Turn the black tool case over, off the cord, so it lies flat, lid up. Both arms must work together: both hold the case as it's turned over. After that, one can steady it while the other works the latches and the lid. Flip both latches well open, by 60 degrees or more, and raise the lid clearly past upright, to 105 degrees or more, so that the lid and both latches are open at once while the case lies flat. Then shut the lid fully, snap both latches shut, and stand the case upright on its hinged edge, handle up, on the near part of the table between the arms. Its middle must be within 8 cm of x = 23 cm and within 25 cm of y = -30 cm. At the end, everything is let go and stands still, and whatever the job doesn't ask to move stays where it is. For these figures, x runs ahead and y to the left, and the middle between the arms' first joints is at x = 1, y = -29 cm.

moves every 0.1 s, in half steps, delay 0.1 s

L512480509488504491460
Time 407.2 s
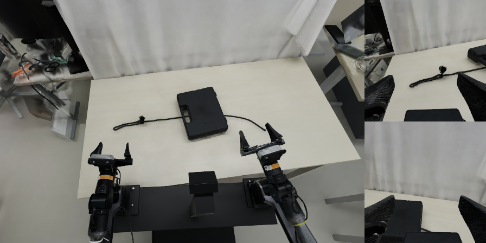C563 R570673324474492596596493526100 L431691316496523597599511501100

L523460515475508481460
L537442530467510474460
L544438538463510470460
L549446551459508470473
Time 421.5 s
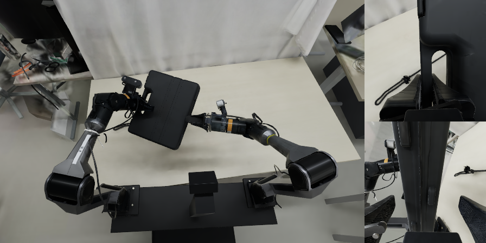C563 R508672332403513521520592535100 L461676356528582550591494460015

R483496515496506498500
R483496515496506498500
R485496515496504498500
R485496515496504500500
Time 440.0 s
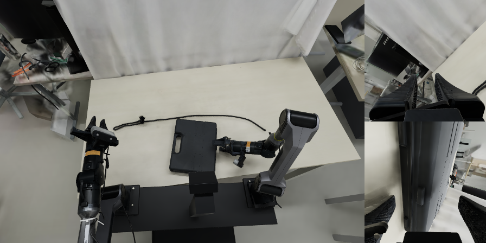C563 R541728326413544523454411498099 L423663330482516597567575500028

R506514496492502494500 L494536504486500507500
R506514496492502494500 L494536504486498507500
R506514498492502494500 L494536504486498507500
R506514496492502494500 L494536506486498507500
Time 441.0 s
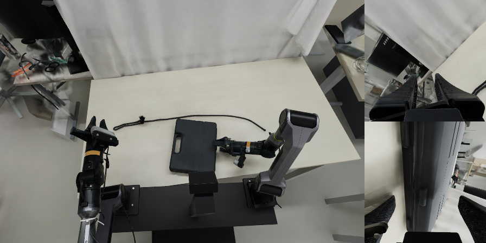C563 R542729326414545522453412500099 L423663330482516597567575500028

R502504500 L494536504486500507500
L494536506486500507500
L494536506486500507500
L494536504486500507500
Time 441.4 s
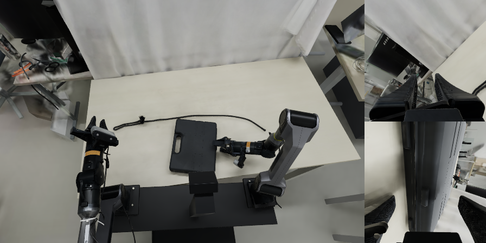C563 R542730325414546522453412501099 L423663330482516597566575500028

L494536504486498507500
L494536506486498507500
L494536506486498505500
L494536504486498505500
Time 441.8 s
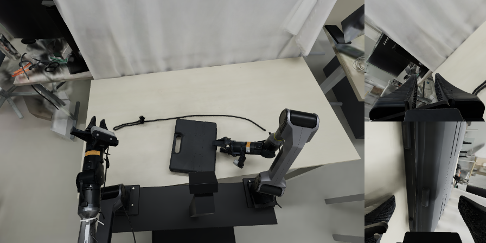C563 R542730325414547522453412502099 L423663330482516597566575500028

L494536504486500507500
L494536506486500507500
L494536506486500507500
L494536504486500507500
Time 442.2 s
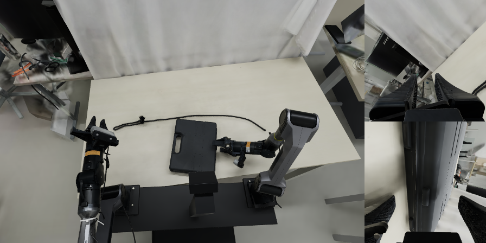C563 R542730326414547522453412502099 L423663330482516597567574500028

R507454512502504502460 L494536504486500509500
R515406525502508504460 L494536506486500509500
R519406551490522497460 L494536506486500507500
R520428571476534491460 L494536504486500507500
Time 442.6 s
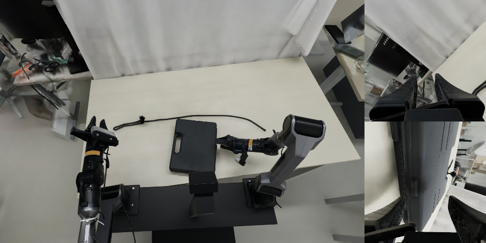C563 R544722328415546525453412502060 L423663330482516597566575500028

R515470591469546488472 L494536504486498507500
R509498601467552488489 L494536506486498507500
R503510600468556492500 L494536506486500507500
R499508604470560494500 L496536504486500505500
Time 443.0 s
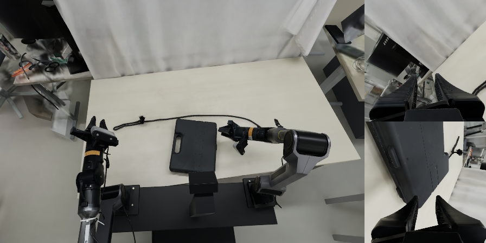C563 R546717342426557535450418527026 L423663330482516597566575500028

R493504600472560501500 L494536504486500505500
R487502593472562505500 L494536506486500507500
R482496585474562509500 L496536506486500507500
R480492579473562511500 L496536504486500507500
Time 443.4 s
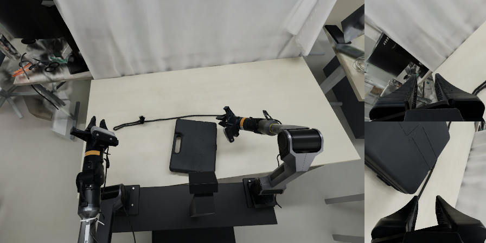C563 R545718358440565547462425554026 L423663330482516597567575500028

R474490569475562515500 L494536504486498507500
R471488563477560517500 L494536506486498507500
R465488552477560521500 L494536506486498505500
R464486544477560523500 L494536504486500505500
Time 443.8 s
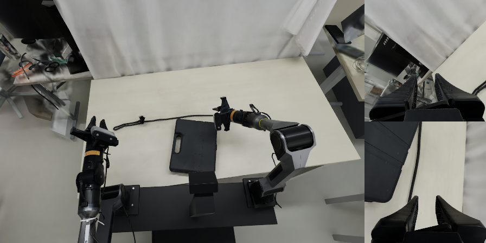C563 R540717369453569556487432573026 L423663330482516597567574500028

R460484534477560525500 L496536504486500507500
R459484528479558525500 L496536506486500507500
R455486518479558525500 L494536506486500507500
R451486510477556527500 L494536504486500507500
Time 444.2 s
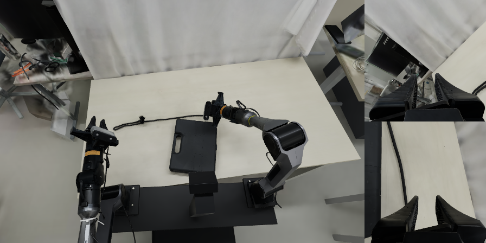C563 R533715374464571561519442579026 L423663330482516597567574500028

R450488499476556529500 L494536504486500507500
R448490491476556529500 L494536506486500509500
R445490481474556529500 L496536506484500507500
R443490473475554527500 L496536504486500507500
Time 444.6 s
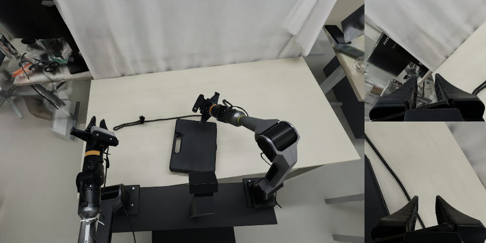C563 R525714374473574561551457575026 L423663330482516597567575500028

R442492463473554527500 L496536504486500507500
R442494455472554529500 L494536506486500507500
R443498447471554527500 L494538506486498507500
R441498439471554527500 L494536504486500507500
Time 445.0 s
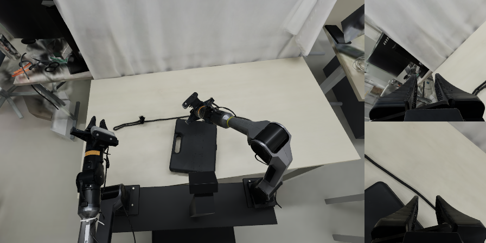C563 R515713369480579558576476560026 L423663330482516597567575500028

R440498427469554524500 L496536504486500507500
R440498417469552522500 L496538504484500507500
R441498405467552520500 L496538506484500507500
R443500395465552518500 L494538504484500507500
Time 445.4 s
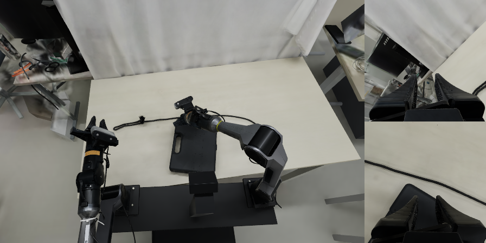C563 R505712357486586550593494536026 L423663330482516597567575500028

R446500383463552514500 L494538504486498507500
R448498373463552512500 L494538504486500507500
R453496361462550508500 L496538506484500507500
R459494356462550504500 L496538506484500507500
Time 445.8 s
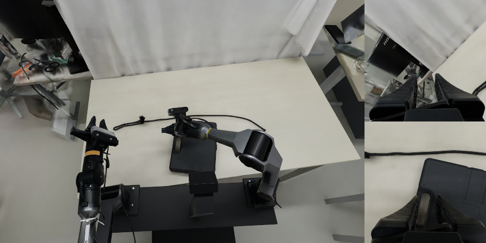C563 R496712338491593536599507508026 L423663330482516597567575500028

R475496399474532501500 L496538504486500507500
R491498445484516499500 L494538504486498507500
R501500482494504500500 L494538504484498507500
R502500496 L494538504484498507500
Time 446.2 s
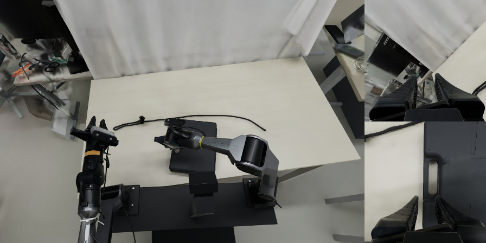C563 R491711323495597525599508489026 L423663330482516597567574500028

L496538506484500507500
L496538506486500507500
L496538504486500507500
L494538504484498507500
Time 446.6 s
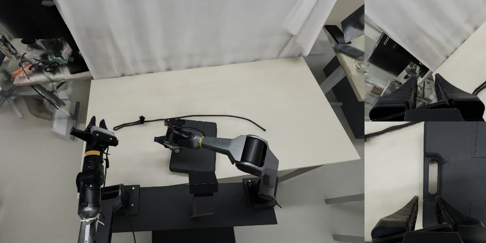C563 R491712323495597525599508489026 L422663330482516597567575500028

L494538506484498507500
L494538504486500507500
L496538504484500507500
L496538506484500507500
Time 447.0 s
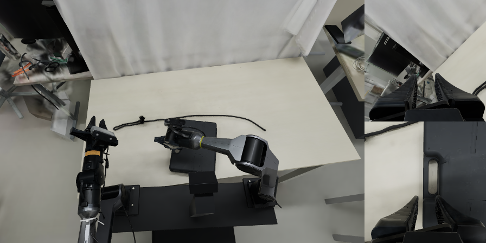C563 R491712323495597525599508489026 L422663330482516597567575500028

L496538504484500505500
L496538504484500505500
L496538506484500507500
L496536506486500507500
L494536504486500507500
L496536504486500507500
L496536506486500507500
L494536506486500507500
L496536504486500507500
L496538504486500507500
L496536506486500507500
L496536506486500507500
L494536504486500507500
R493526510498500496500 L494536504486500507500
R489554521494500492500 L496538506486500507500
R489552521494500492500 L496536506486500507500
R489562523495500490500 L496536504486500507500
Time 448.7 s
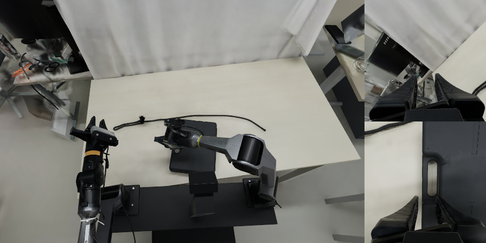C563 R491714324497597524599506489026 L422663330482516597567574500028

R485564523496498492500 L496538504484500507500
R485554521496498494500 L496538506484500507500
R487552519 L494536504486500507500
R489544517498500498500 L496536504486500507500
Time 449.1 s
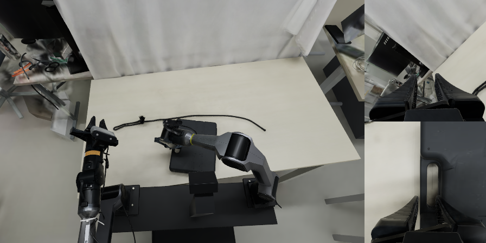C563 R491725327504598520599498489026 L422663330482516597567574500028

R489540515 L496538506484500507500
R489528511 L496538506484500507500
R489524509 L494538504486500507500
R490522507 L496538504486500507500
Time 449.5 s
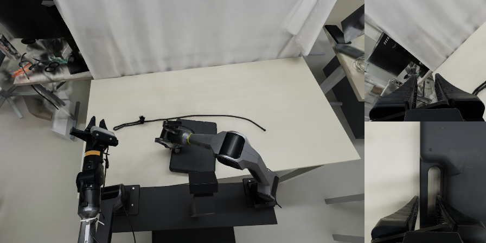C563 R491731329505598519599497489026 L422663330482516597567574500028

R492524508 L496538506484500507500
R494524508 L496536506484500507500
R496524508 L496538504486500507500
R498526506 L496538504486500507500
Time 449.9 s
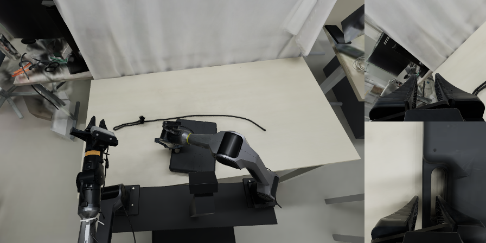C563 R490733330504598519599498489026 L422663330482516597567574500028

R500524506 L496536506486500507500
R500520504 L496536506486500507500
R500514504 L496538504486500507500
R500510504 L496538504484500507500
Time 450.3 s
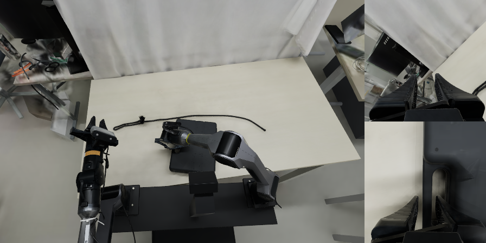C563 R490735330504598519599498489026 L422663330482516597567574500028

R500510504 L496536506484500507500
R500510504 L496538504486500507500
R500510502 L496538504486500507500
R500510502 L496538506484500507500
R500510502 L496538506484500507500
R500508504 L496538504486500507500
R500508504 L496538504486500507500
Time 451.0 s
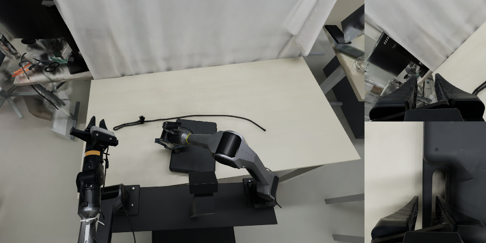C563 R490736330504598519599498489026 L422663330482516597567574501028

R500508502 L496538506484500507500
R500506502 L496538506484500507500
R500506504 L496538504486500507500
R500506502 L496536504486500507500
